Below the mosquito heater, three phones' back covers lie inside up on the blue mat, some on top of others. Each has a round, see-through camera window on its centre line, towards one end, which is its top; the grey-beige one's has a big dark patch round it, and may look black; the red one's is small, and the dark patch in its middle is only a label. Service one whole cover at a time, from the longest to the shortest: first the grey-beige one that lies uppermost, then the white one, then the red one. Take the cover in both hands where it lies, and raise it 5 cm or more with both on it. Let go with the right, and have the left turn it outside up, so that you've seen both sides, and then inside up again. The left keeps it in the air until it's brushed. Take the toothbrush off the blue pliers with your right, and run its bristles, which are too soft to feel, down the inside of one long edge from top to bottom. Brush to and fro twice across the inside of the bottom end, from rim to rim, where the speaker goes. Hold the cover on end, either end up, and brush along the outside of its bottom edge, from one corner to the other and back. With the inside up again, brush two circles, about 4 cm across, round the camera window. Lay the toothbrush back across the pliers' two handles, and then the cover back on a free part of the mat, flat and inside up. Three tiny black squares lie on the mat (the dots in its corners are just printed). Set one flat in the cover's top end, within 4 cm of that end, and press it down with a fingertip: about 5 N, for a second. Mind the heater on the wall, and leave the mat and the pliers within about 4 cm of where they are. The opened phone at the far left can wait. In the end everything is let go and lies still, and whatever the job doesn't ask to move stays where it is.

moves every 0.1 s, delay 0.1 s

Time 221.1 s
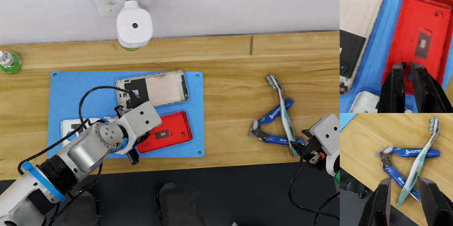C579 R574696279458577548577502563029e575645217 L500713285551582524550494413009e450657246

L499503498
L499503498
L499503498
L499503498
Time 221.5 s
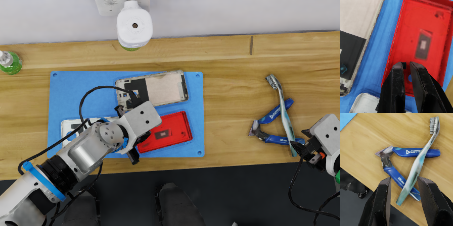C579 R574696279458577548577502563029e575645217 L500713285552582524550494413009e450657246

L499503498
L499503498
L499503498
L498503498
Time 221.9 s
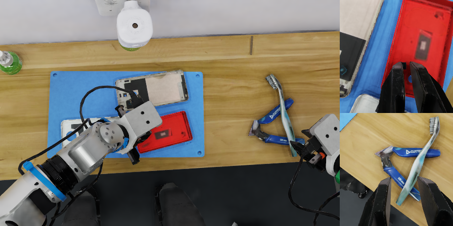C579 R574696279458577548577502563029e575645217 L500713285552582524549495413009e451657246

L498502498
L498502498
L499502498
L499502498
L498502498
L499502498
L498502498
L498502498
L499502498
L499502498
L499502498
L499502498
L499502498
L498502498
L498502498
L499502498
L499502498
L499502498
L499502498
L498502498
L498502498
L499502498
L499502498
L499502498
R500500499500500500540 L499501498
R500500500500500500540 L498499498
R500499500500500500537 L499498498
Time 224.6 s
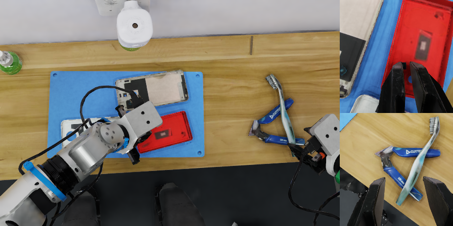C579 R574696279458577548577502563052e575645217 L500713285552582524549495413009e451657246

R500500499500500500518 L500496498
R500500500500500500507 L499495500
L500493501
L501489502
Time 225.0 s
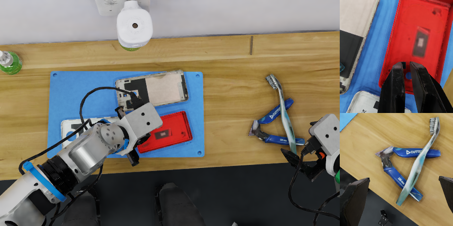C579 R573696279458577548577502563079e575645217 L500713284550583523549495413009e450657246

L502484502
L495474499501499498540
L489467497502499498540
L489466495502500497540
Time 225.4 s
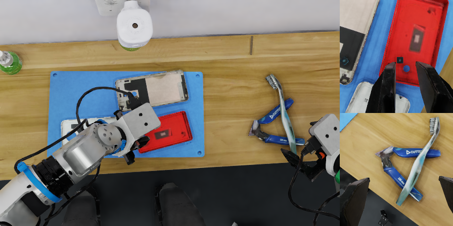C579 R573696279458577548577502563079e575645217 L497709283549584522549495413032e447656245

L494469495502500496539
L497479498501500497526
L496483499501500497511
L494486499
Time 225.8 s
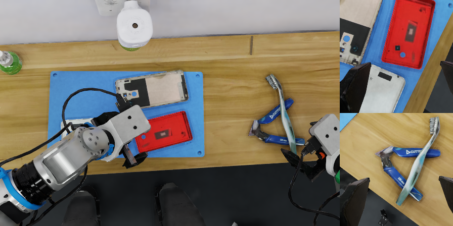C579 R574696279458577548577502563079e575645217 L494701280550584522549495413079e442655244

L494486499502499498500
L496487499
L496488500
L495489501
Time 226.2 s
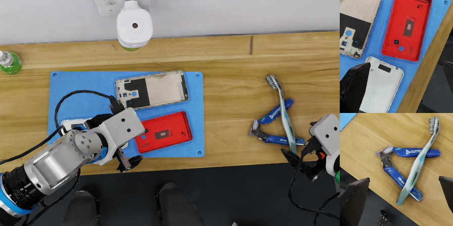C579 R574696279458577548577502563079e575645217 L491699279550584522549494413080e439654242

L496490500
L497490500
L498491501
L499492502
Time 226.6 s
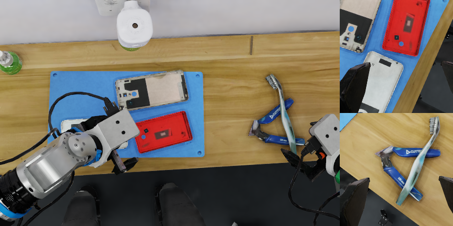C579 R574696279458577548577502563079e575645217 L489697278550584523549495413080e437653241

L500494503
L500495504
L501495504
L501495504
L501496503
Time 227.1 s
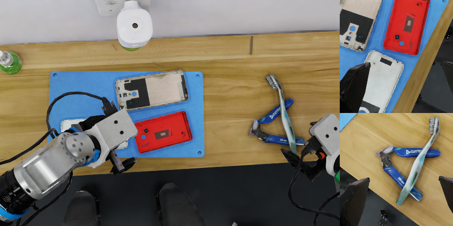C579 R574696279458577548577502563079e575645217 L489696278550583523549495413080e437653241

L501497502
L501498501
hold
hold
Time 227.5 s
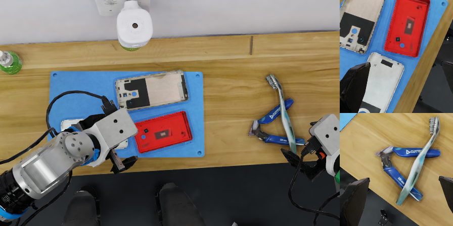C579 R574696279458577548577502563079e575645217 L489696278551583524549495413080e436652241

hold
hold
hold
hold
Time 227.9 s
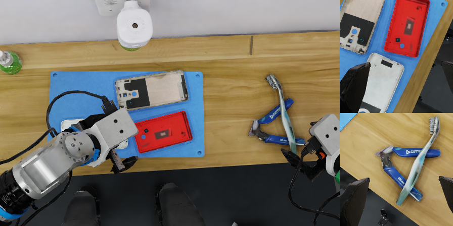C579 R574696279458577548577502563079e575645217 L489695278551583524549495413080e436652241

hold
hold
hold
hold
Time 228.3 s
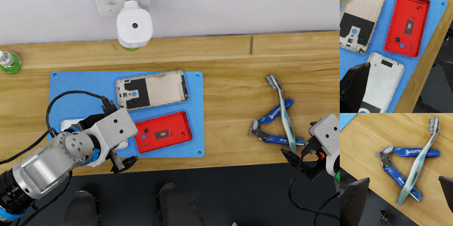C579 R574696279458577548577502563079e575645217 L489695278551583524549495413080e436652241

hold
hold
hold
hold
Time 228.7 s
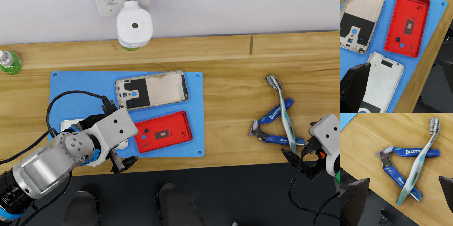C579 R574696279458577548577502563079e575645217 L489695278551583524549495413080e436652241

done
